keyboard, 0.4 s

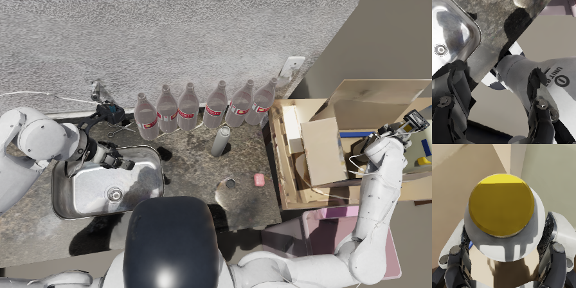R 772 903 386, 65 53 54, 63 0 -78, 84. L -152 764 217, 50 86 6, 76 -41 -50, 65. Camera 1194, 12 94 33, 99 -13 0

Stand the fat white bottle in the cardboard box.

R> f6 x39
